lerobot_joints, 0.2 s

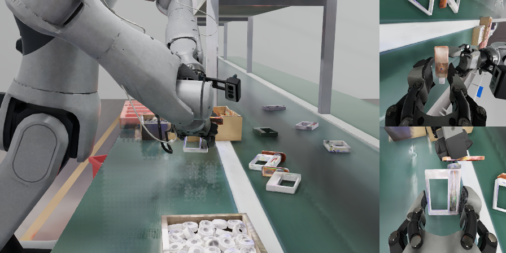R joints -47 -22 14 -92 -61 -40 -19, 325 -174 66, 12 87 -48, 99 -14 0, 62. L joints 3 -71 34 -95 -63 -2 11, 354 -117 103, 23 -80 -56, -9 -59 80, 22. Camera 282 -1275 309, 2 98 -19, 100 -2 0
{"right_j1.pos": -47.1, "right_j2.pos": -22.2, "right_j3.pos": 14.4, "right_j4.pos": -91.7, "right_j5.pos": -61.3, "right_j6.pos": -39.8, "right_j7.pos": -19.1, "right_grip.pos": 51, "left_j1.pos": 3.5, "left_j2.pos": -71.3, "left_j3.pos": 34.2, "left_j4.pos": -95.4, "left_j5.pos": -63.0, "left_j6.pos": -1.7, "left_j7.pos": 10.7, "left_grip.pos": 18}

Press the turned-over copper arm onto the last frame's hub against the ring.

{"right_j1.pos": -47.1, "right_j2.pos": -22.2, "right_j3.pos": 14.4, "right_j4.pos": -91.7, "right_j5.pos": -61.3, "right_j6.pos": -39.8, "right_j7.pos": -19.2, "right_grip.pos": 18, "left_j1.pos": 3.9, "left_j2.pos": -72.0, "left_j3.pos": 34.1, "left_j4.pos": -94.7, "left_j5.pos": -63.1, "left_j6.pos": -1.6, "left_j7.pos": 10.8, "left_grip.pos": 0}
